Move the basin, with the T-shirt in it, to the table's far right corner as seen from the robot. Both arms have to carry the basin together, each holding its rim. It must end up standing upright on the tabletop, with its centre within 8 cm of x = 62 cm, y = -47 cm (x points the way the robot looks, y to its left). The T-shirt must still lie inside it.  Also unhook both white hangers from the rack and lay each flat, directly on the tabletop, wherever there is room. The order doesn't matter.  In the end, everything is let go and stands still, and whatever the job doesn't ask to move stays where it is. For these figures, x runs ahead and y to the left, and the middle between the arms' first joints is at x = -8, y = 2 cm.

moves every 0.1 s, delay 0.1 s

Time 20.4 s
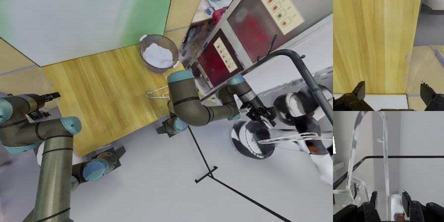C571 R674612263558500419500600500044 L374679301478587544411501454087

R502495496499503500500
hold
hold
hold
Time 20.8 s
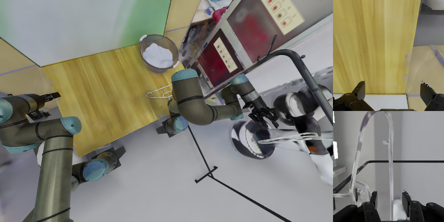C571 R674611262556500417500600499044 L374679301478587544411501454087

hold
R504500496
R507500492
R515501481
R519501475
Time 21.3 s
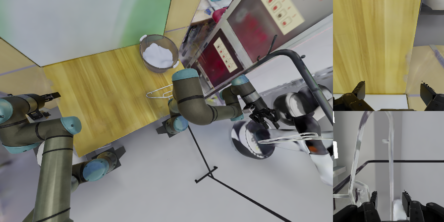C571 R677611258556500417500600499044 L374679301478587544411501454087

R522502471
R522501473
R519501477
R515500481
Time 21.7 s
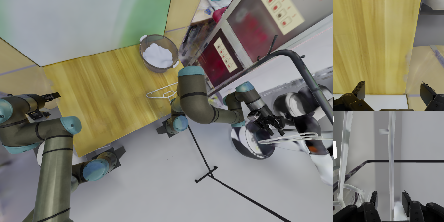C571 R684612249556500417499600499044 L374679301478587544411501454087

R509500488500500499460
R506499491500500499460
R503500496500500500460
R501500498500500500473
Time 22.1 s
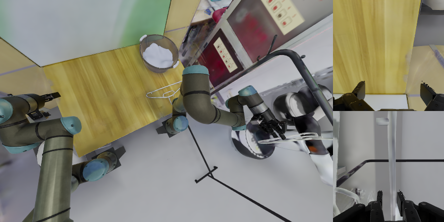C571 R687612246556499417500600499012 L374679301478587544411501454087

R501500499500500500488
R500499499500500500491
R500499499500500500491
R500499500500500500491
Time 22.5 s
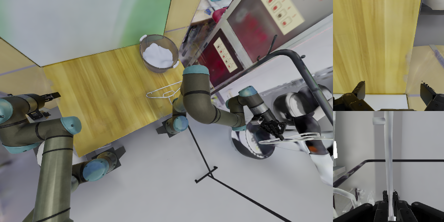C571 R687612246556500417499600499009 L374679301478587544411501454087

hold
hold
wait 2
R500493500
R500485500
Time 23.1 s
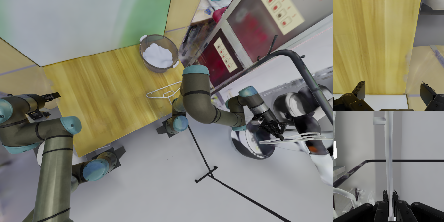C571 R687612246556500417500600499009 L374679301478587544411501454087

R489478496
R477477493
R460486490501500500491
R452497489502499500491
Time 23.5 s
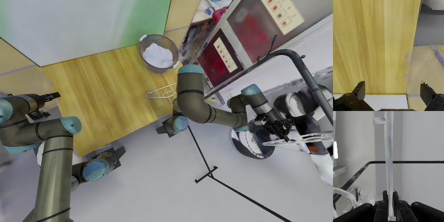C571 R680604244556500417500600500009 L374679301478587544411501454087

R449523505512496501491
R452541522521492501491
R456557537527492503491
R459558538526493505491
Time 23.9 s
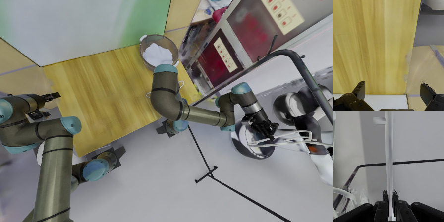C571 R663616249562518424498598521009 L374679301478587544411501454087

R460561541525496509491
R459561541524496510491
R457560543522497511491
R456558543520496512491
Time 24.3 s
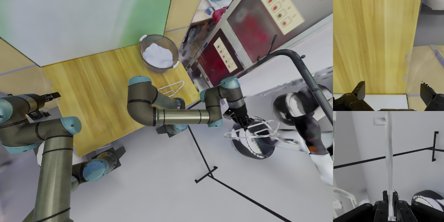C571 R648638264562547437485586549009 L374679301478587544411501454087

R454556544518496513491
R452553543516496514491
R449551543514495514491
R447549543513495515491
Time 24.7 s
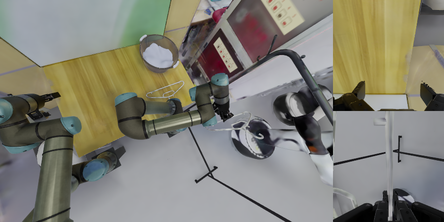C571 R631658279554569452468570564009 L374679301478587544411501454087

R443546542511494515491
R441543540510494516491
R438541538507492516491
R436539536506492516491
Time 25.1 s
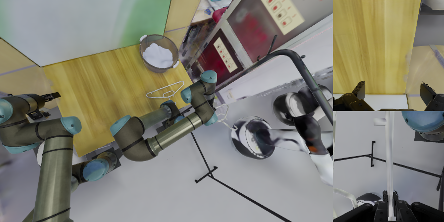C571 R610674294542584466451553569009 L374679301478587544411501454087

R432536533503491515491
R430533531502491514491
R428530528499490511491
R427529526499490510491
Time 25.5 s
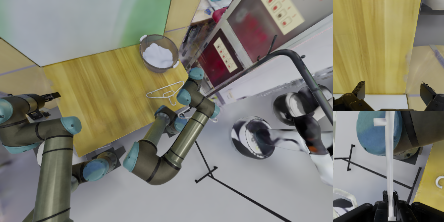C571 R581688307529592473433540563009 L374679301478587544411501454087

R425528522498489506491
R424527521499489505491
R423526519500488502491
R424526518502488501491
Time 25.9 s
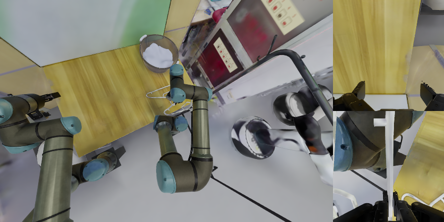C571 R557696314527593475424537554010 L374679301478587544411501454087

R424527515504488499491
R424528513506488499491
R423529512508489499491
R423529511510489499491
